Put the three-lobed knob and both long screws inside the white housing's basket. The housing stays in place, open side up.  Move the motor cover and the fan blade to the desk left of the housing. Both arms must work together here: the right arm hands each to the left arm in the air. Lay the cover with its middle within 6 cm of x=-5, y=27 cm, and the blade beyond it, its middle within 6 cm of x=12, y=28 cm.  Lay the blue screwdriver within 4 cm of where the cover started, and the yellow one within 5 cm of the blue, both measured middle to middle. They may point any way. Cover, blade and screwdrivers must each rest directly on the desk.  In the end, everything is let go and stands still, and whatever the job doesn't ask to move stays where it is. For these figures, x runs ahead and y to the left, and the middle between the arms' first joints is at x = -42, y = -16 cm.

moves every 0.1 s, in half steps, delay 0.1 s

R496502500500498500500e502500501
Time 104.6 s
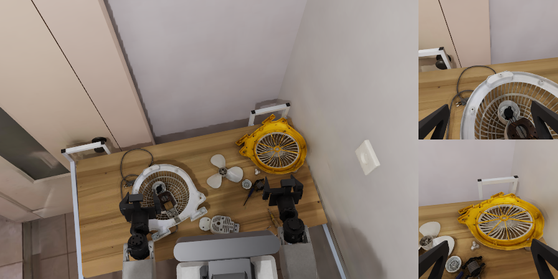C564 R556807360491534594600502508089e564801201 L432810347489537592599502511089e454800190

R480504502501490498500e509502504
R460510502500478496500e519502506
R445518500501468494500e530504511
R430524496499458493500e539504515
R422532488498452490500e544504519
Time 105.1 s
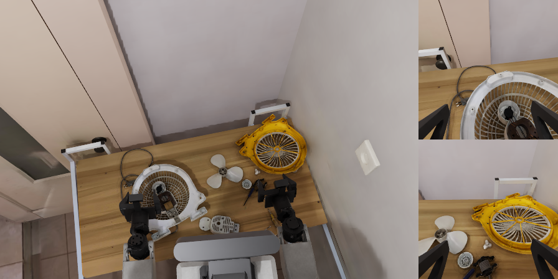C564 R547809360476534591597501525089e567801202 L432810347489537592599502511090e454800190

R420540478497448488500e548504521
R421546466495444487500e551502522
R427556453490442487500e555500524
R436562442487440485500e556500527
R449566432486440483500e554498526
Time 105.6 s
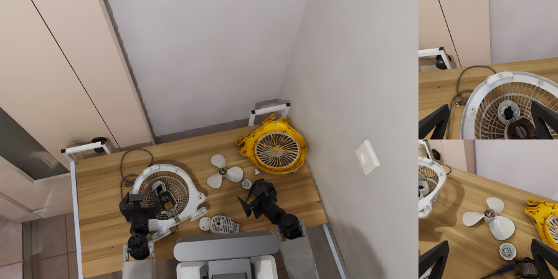C564 R526820350439543567573497568089e577801207 L432810347489537592599502511090e454800190

R465566426486444483500e552496525
R481564424483448484500e551496524
R493562425483452484500e547494523
R504554436485460485500e541496522
R508542447486468487500e535496520
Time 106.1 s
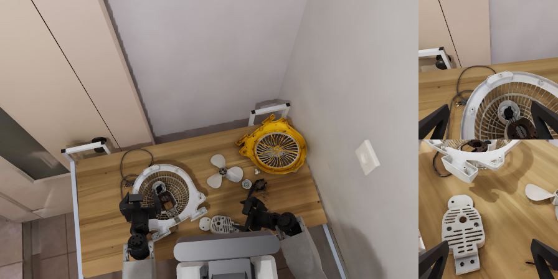C564 R519835331423558526533503594089e588801211 L432810347489537592599502511090e454800190

R509530458489476491500e526496516
R509520475494484493500e518498510
R506510492500494496500e510498507
R500504500
hold
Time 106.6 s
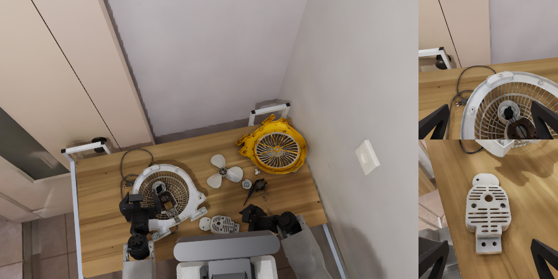C564 R520841323424564510519508598089e592800214 L432810347489537592599502511090e454800190

hold
hold
hold
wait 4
R494516499500498500472
R487534499500498500472
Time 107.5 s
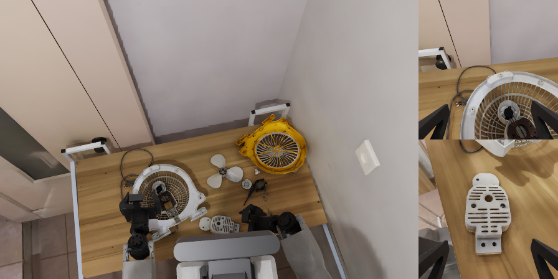C564 R520841323424564510519507598083e592800214 L432810347489537592599502511090e454800190

R481550498497498501485
R478556499
R482540501
R487522501
R494506499
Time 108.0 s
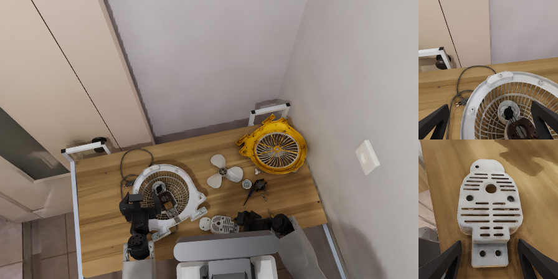C564 R516852323424564508517508598061e590801216 L432810347489537592599502511090e454800190

hold
R499500502500502500460
R499500502500502500460
R497500501500500500460
R498500499500500500460
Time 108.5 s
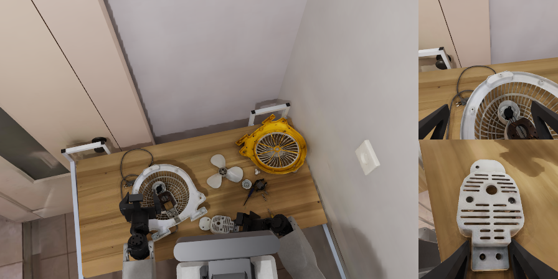C564 R516852323424564508517508598044e590801216 L432810347489537592599502511090e454800190

R500500500500500500460
R498500499500500500460
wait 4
R500496491 L502498501499506502500
R497490481 L504496500498512504500
R493474466 L506492501499526506500
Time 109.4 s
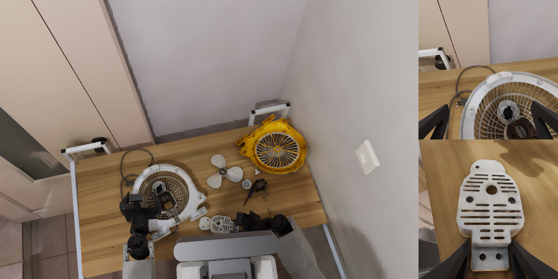C564 R515851323424564509517507598044e589801215 L433810347491537592600502509090e451799190

R492466448 L504486500500538511500
R493450451502498501490 L500484500499540513500
R495440461504498500490 L502482501501540513500
R499424478510496498490 L508482501502542512500
R501412487512494498490 L506486501499540513500
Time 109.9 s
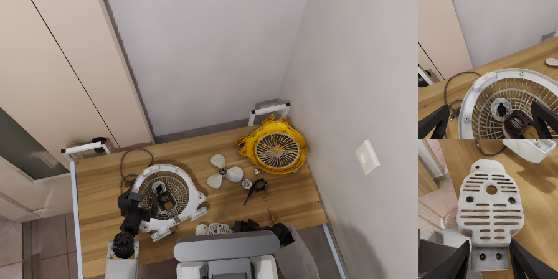C564 R513840313423564509517506598044e591798207 L435807347518538591597509477090e430797190

R496408500513494499490 L504488502499540513500
R489414510514494497490 L506488502501542513500
R472430525514492497490 L507492503501542513500
R456442540516492498490 L507496505499542513500
R440462559516494498490 L509500504499542513500
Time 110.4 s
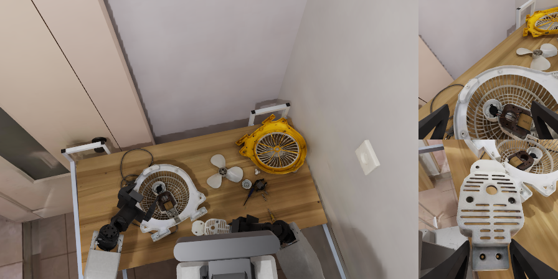C564 R508820316424564513511493599044e593799212 L438805346548542577579518441090e404790197

R431476568516494498490 L511500505501542513500
R421486577515494500490 L514502504502542512500
R421492581515496500490 L511504505500542511500
R414494587515494500490 L510502507499544513500
R404492589517492501490 L510502507501546513500
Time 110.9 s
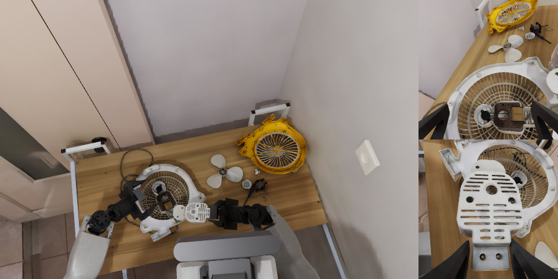C564 R490818332424563516505482598044e583806231 L444807346569548554550522416090e387784210

R404490591517494501490 L509498508503548514500
R409488589517494501490 L509500510503548514500
R434490563513496501490 L508498512503544514500
R458494543509498500490 L505496513503540514500
R481496518 L503494512502530510500
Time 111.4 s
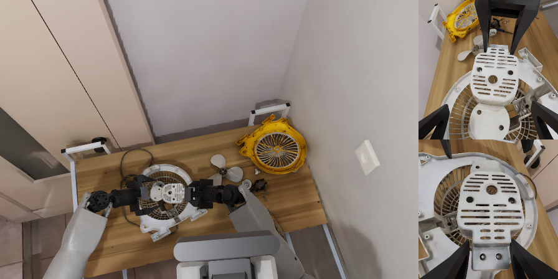C564 R472817348423561519501471596044e571809248 L448808345580555525513525404090e378779226

R497502507 L499494513502520505500
L499496508501508503500
hold
hold
hold
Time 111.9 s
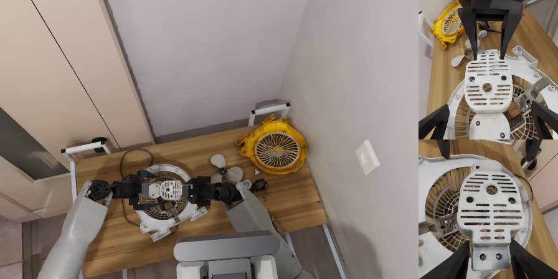C564 R470816350424561520501470595044e569809250 L449807347580557516501526404090e377779234

L511514505500502500500
L525524509500504500500
L542536514
L556534518
L548524514
L530514511
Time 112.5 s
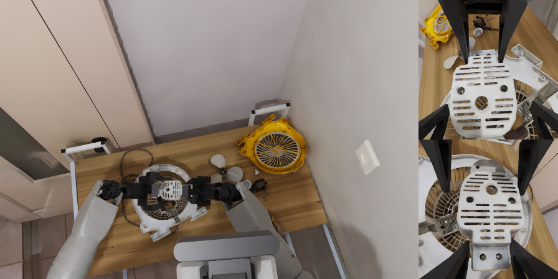C564 R470816350423561520501470595044e569809250 L456815348580558514498525403090e380782237

L511502509
L500498509
L499496506500500500460
L498498504500500500460
L499498502500500500460
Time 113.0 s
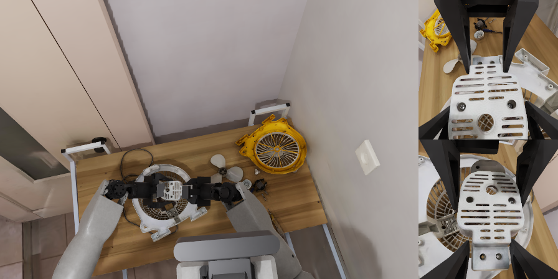C564 R470816350423561520500470595044e569809250 L459816349580558514498526403074e383785238

L500500500500500500460
L500500500500500500460
L500500500500500500460
hold
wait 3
R500502500500500500524
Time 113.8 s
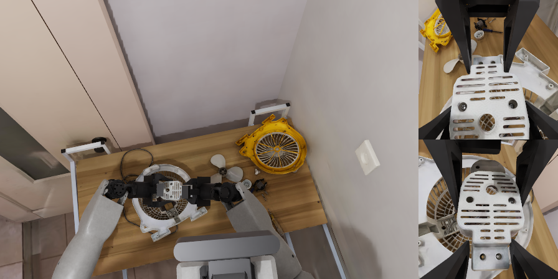C564 R470816350423561520501470595044e569809250 L459816350580558514498526403072e383785238

R499500502500500500524
R500498500500500500522
R498498495497498501505
R507492494
R518484493
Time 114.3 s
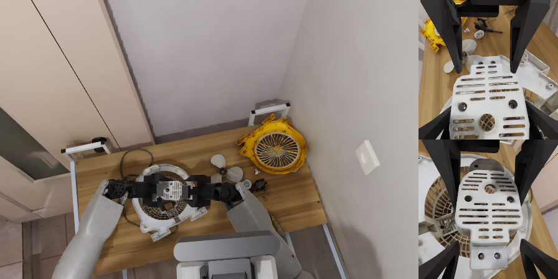C564 R470816350424561520501469595066e570809250 L459816350580558514498526403072e383785238

R541480500496500500500 L489498500
R562484507491500500500 L478494499
R576510531487502499496 L450490494498492499490
R581534548483502499500 L428490486494486498490
R570550554483500499495 L418500473493478497490
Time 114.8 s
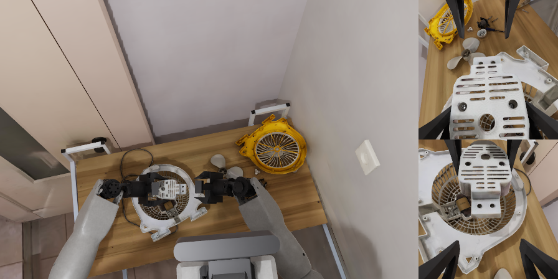C564 R483815352423562516501476597064e575808252 L453814350581557517502525403072e381783236

R560548559487500499500 L424506465491474496490
R548542556489500500500 L429508458489472495490
R546542550487500501500 L431510457487474494490
R544540550487502501500 L432510460489472495490
R545540548489502500500 L433510462489472495490
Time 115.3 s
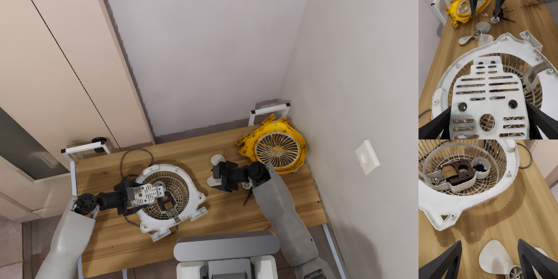C564 R498828366423564507501490599061e578807262 L431813343577555533528518406072e375775218

R545536548491500500500 L435508459489472495490
R544534545489500500500 L433510458489472495490
R541534546489500500495 L431510457487470494490
R539532545491500500495 L429510458488468493490
R532524538493500501500 L423516456486462492490
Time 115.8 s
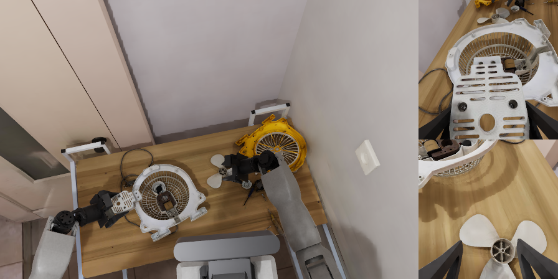C564 R507837376424564503501497600057e579805269 L414813337569556546549510413072e375770204

R527518529493502501500 L420522452484458491490
R513508515 L431552457485454489490
R504500506 L448576464485452489490
L470606474483454488490
R496498498 L481618483485454489490
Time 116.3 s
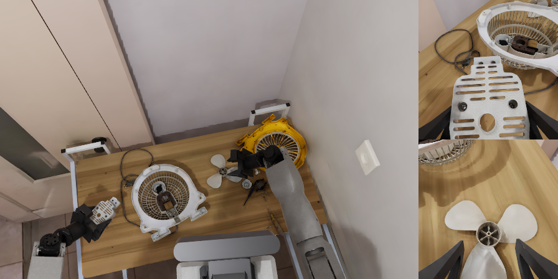C564 R512840380423564501502501600056e580804274 L396826328550558564580495441072e387773189

L489612491489464491490e575558493
L488592497494474493490e564550504
L486564503499486497490
L483546504
L486528503
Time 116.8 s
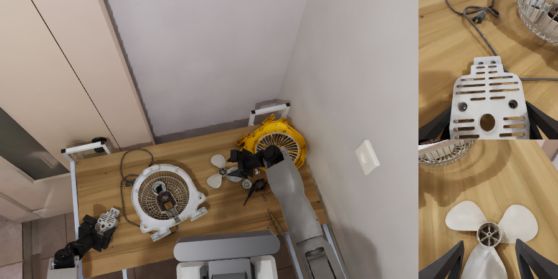C564 R512840380423564501502501600056e580804274 L393849325541561568590487458072e399782188

L492520503
L497512503
L500506504
L498500506
L500498504
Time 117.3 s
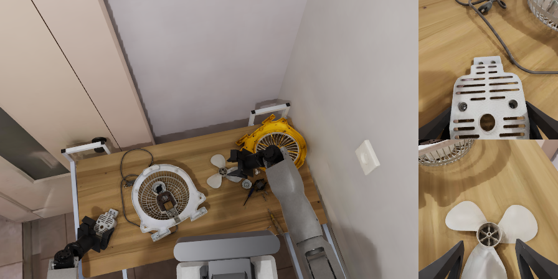C564 R512840380423564501502501600056e580804274 L392851325540561569590487459072e399783189

L500498504
hold
R494516499 L501498503500500500518
R489534500501498498500 L499500502500500500518
R484550502 L500500500500500500517
R475556498
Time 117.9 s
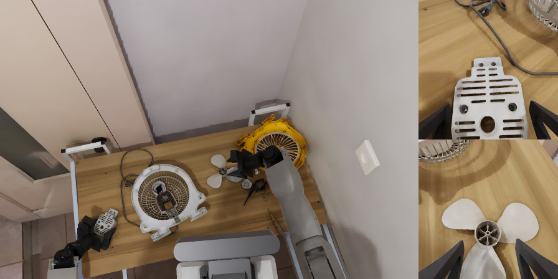C564 R511844381423564501502501600056e579804275 L392851325540560569590488458087e399783189

R481540498 L499490497
R487524499 L495480496
R496510500 L491456492
R498502504 L486438487
L489440486
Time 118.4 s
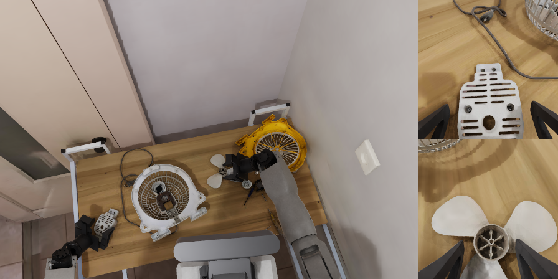C564 R508851380423564500501501600056e576804275 L390846325540560570590488459089e398782188

L492454488
R499502502500500500460 L498478490
R500502500500500500460 L502494490
R500500500500500500460 L502502494
R500500500500500500464 L500502496
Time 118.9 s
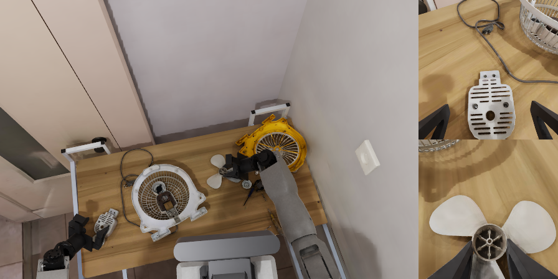C564 R508851380424564500501501600036e576804276 L389837324540560570590489458089e396779185

R500500500500500500464
R500500500500500500464
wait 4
R498496499 L507486503500502500500
R498492499 L513472506502504501500
R494480498 L546454524504512502500
R491468496 L573444543506518502500
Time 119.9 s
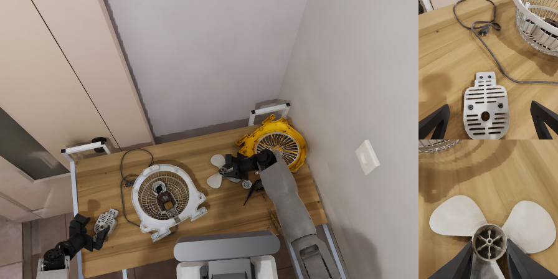C564 R507850380424564500501501600036e576804275 L391835324541560568589488457089e395779185

R480442491502504501490 L602444557507524503500
R474424489504506500490 L612444568509526504500
R462402481506510501490 L612446573509524504500
R453390477506514501490 L610444574511524505500e488530573
R440386472506516501490 L605442574511522505500
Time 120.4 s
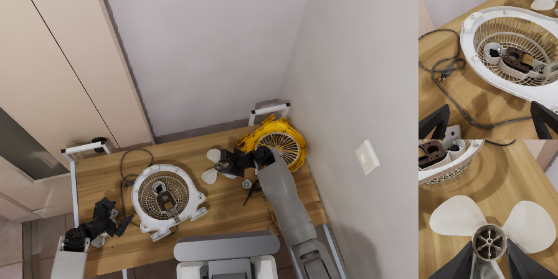C564 R502832379424565507508498600036e575805272 L417824336554558561579491439089e391781195

R432394471506514501490 L603442573511522505500
R417422464509514500490 L579452558509518504500
R399448456508514501490 L553462545507512503500
R380482446506516502490 L519478526505504504500
R371502440504516502490 L506492511
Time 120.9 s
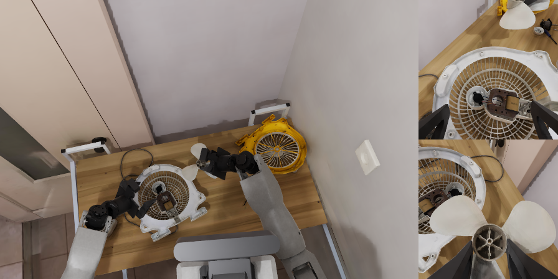C564 R484812373427565524523490597036e566807265 L437814349561556556569497428089e390786210

R379514443504514502490
R388516447504512502490
R419514465502510501490
R447512477500506500490
R479510489
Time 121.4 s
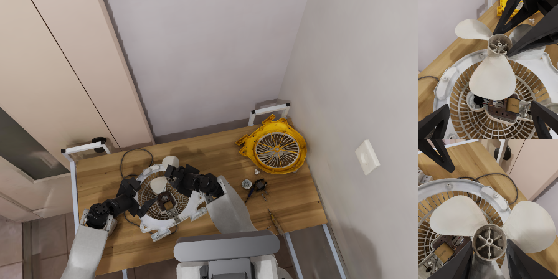C564 R457815361430563533533487594036e549809253 L438814349561557556569497428089e389786212

R498506499
R503504499
R502502501
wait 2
L505510509
L513522516501498498500
L525530528
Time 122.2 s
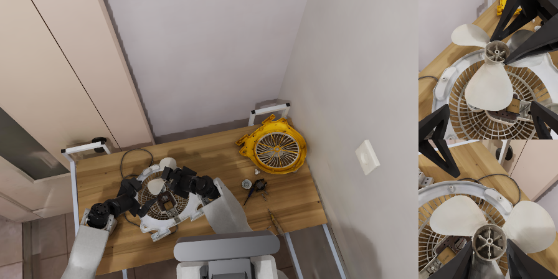C564 R455816361431563534534487593036e547809252 L438816350560557556569497428089e390787212

L531530535
L528518530
L516506524
L503498512
L499498506
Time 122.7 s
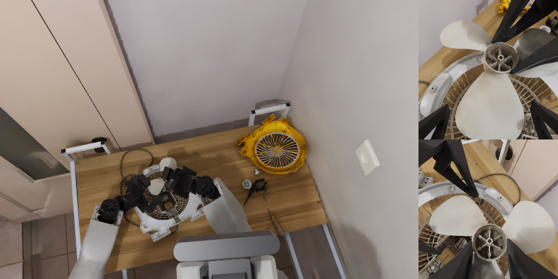C564 R456816361431564534534487593036e547809252 L444821355560557556570497428089e394791217

L501498503501498498460
L501498503501498498460
L504498502501500498460
L502498501501500498460
L502498501500500500460
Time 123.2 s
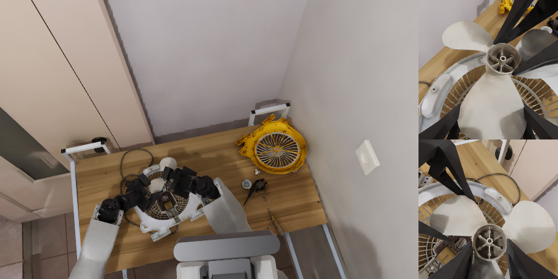C564 R456816361431564534534487593036e547809252 L444822355560557556570497429060e394791218

L502500501500500500460
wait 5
R500500500499500502524
R500500500499500502524
R500500500500500500522
R498498499500500500505
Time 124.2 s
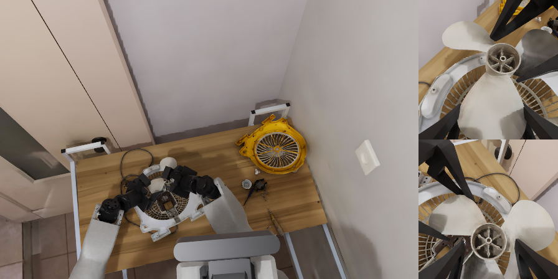C564 R456816361431564534534487593058e547809252 L444821355560557556570497429060e394791218

R509492495
R517484490
R542476483498506499495 L489496495
R566480479494512498495 L479494493
R594502480492518494491 L448490488
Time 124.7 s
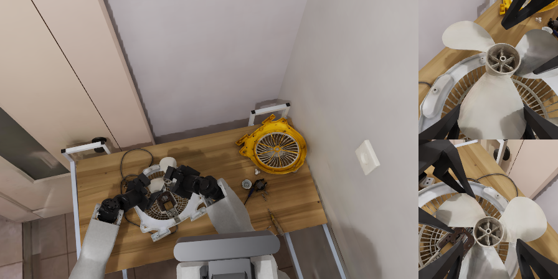C564 R461812359431564535536488592056e549809249 L443821356560556557570497429060e394791217

R609522480490520493494 L426490485497500501490
R621544483490524493491e524500425 L395492491495498502490
R621556483487524494494e509496419 L377494497492498503490
R615560480487526494491 L366496503491500505490
R607554479486524496494 L362494506493500506490
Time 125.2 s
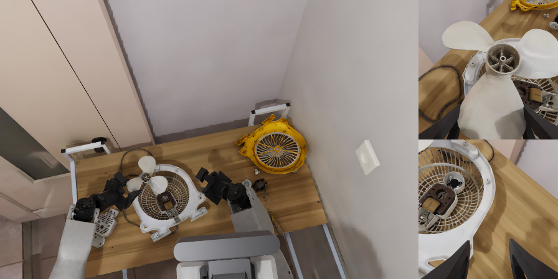C564 R490819357443571543554492584041e556809236 L421817355559558556571495430060e386785216

R608550482489524495491 L365502509493498506490
R615552487489524495494e494492447 L372508510492498503490
R618554488487524494491e488492453 L387534510492498503490
R614554484486526496494 L398558510492498503490
R603552484488524497491 L416588507492498503490
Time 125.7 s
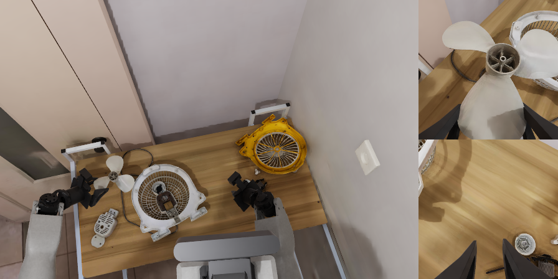C564 R520832355457577547571497570026e558808224 L391821357557563553572493431060e376777221

R607554485488524497494 L428606506492498503490
R606554487487524494495 L443600506
R599548488489522495500e487498490 L454588506
R567532492493514497500e480498496 L469564506
R538522493494510499500 L481550505
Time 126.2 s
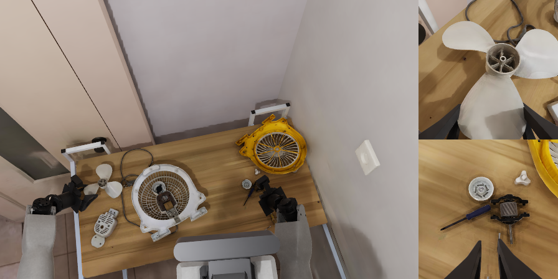C564 R549844353471583547584499554018e558807219 L375847358555567551573491433060e378780230

R509510495 L489532504
L494522504
L497512501
L498508499
Re485500500 L501504498
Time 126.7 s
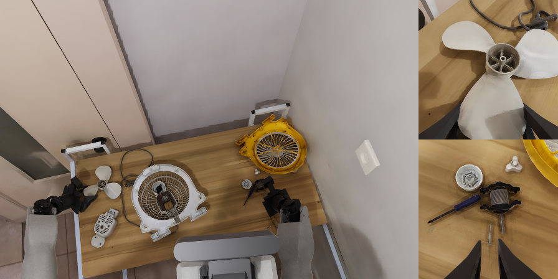C564 R549845352471584546585500553018e556807219 L373851359555566551573491433060e379782234

Re487500501
hold
hold
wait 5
R500506500
R499512502496500498500
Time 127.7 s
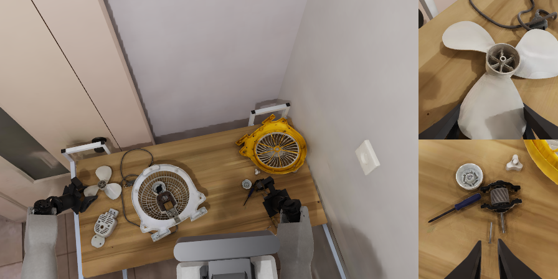C564 R549846352471584546585501552018e554807219 L373852358555566551573491432060e380782234

R497512501
R498512504
R498510506497500497500
R498510504
R497510503e483500508
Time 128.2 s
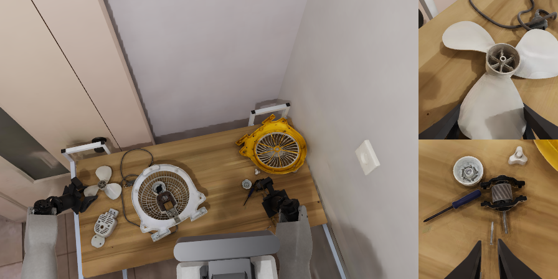C564 R549849352472586543585502552018e554807220 L373852358555566551573491432060e380782234

R500510504498500499500e481500509
R498510504
R493508506
R496510505
R497510503
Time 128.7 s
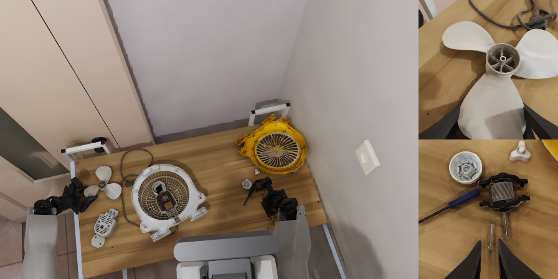C564 R549852352473586542585501553018e552807221 L373852358555566551573491432060e380782234

R497508503
R498506504
R498506506
R496506505
R497506503
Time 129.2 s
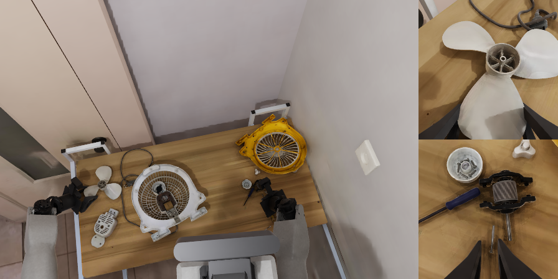C564 R549854353473587542585501553018e551807222 L373852358555566551573491432060e380782234

R497506503
R497508501
R499508502
R497510501
R498514499
